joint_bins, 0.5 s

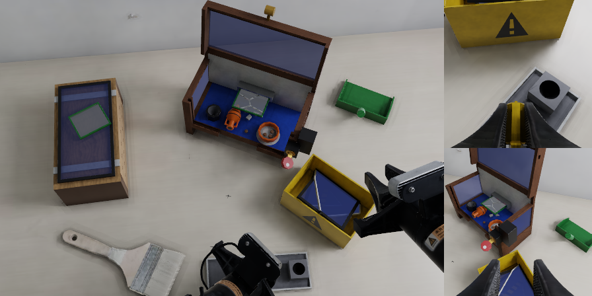R joints 15 45 -35 -1 25 1, 262 -235 274, 85 22 -48, 24 -97 0, 27. L joints -65 108 -42 -24 -21 13, 203 -79 61, 45 -62 -64, -81 -59 -1, 15. Camera 4 33 950, 44 -6 -89, -13 -99 0

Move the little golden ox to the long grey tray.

128 128 128 128 128 128 71 128 139 131 140 115 116 21
